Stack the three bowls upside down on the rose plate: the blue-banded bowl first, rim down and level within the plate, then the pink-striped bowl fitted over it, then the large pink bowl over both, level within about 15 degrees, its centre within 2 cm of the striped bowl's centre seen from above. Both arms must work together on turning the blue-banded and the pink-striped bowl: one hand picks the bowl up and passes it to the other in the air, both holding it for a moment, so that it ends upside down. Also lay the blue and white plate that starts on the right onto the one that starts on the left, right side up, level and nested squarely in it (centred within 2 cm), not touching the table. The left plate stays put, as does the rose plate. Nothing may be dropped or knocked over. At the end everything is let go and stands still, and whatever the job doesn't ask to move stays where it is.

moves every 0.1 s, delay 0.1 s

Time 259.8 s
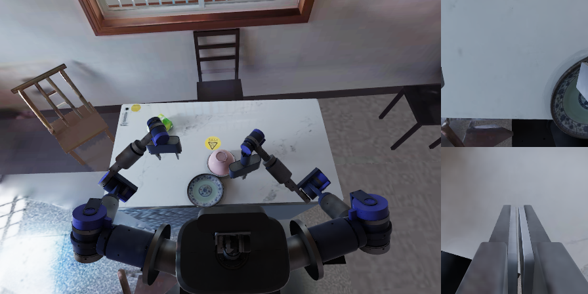C560 R525827388500600500592500539002e589791352 L424805405500600500600500504085e367774361

R531484499
R521489500
R513493500
R506497500
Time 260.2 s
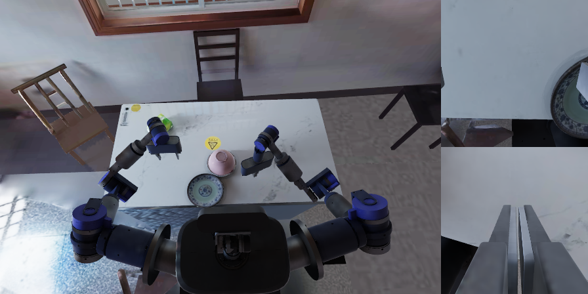C560 R535822388500600500592500539002e596792353 L424805405500600500600500504085e367774361

R501500500
hold
hold
R500500500500500500540
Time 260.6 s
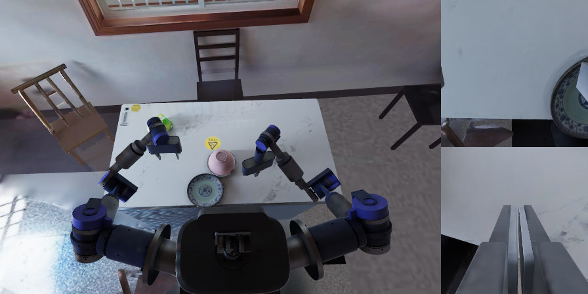C560 R535822388500600500592500539002e597792354 L424805405500600500600500504085e367774361

R500500500500500500540
R501500500500500500529
R500500500500500500509
hold
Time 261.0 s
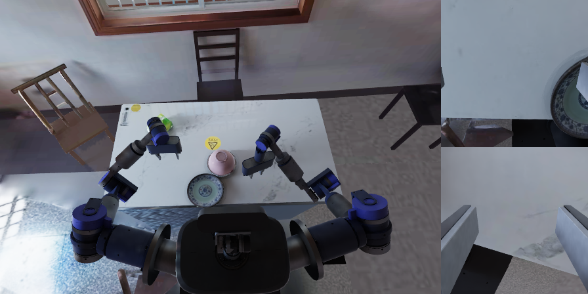C560 R535822388500600500592500539050e597792353 L424805405500600500600500504085e367774361

hold
hold
hold
hold
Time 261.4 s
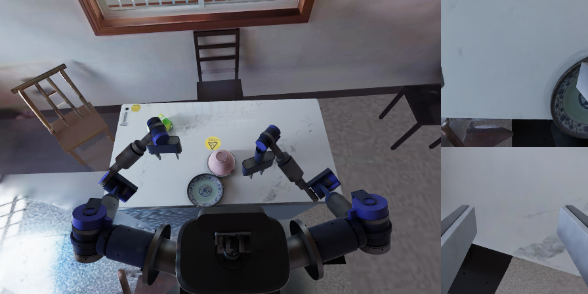C560 R535822388500600500592500539050e597792353 L424805405500600500600500504085e367774361

hold
hold
hold
hold
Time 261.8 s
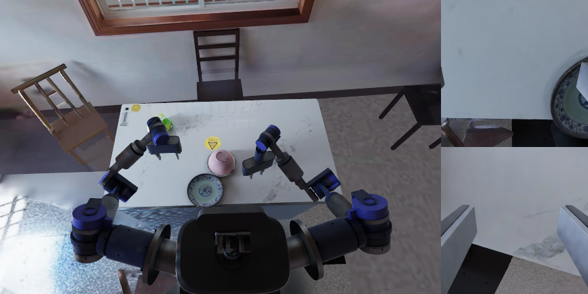C560 R535822388500600500592500539050e597792353 L424805405500600500600500504085e367774361

hold
hold
hold
hold
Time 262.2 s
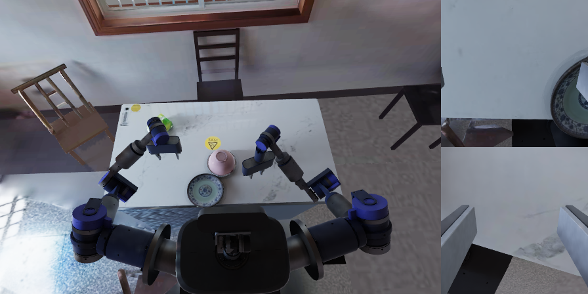C560 R535822388500600500592500539050e597792353 L424805405500600500600500504085e367774361

done
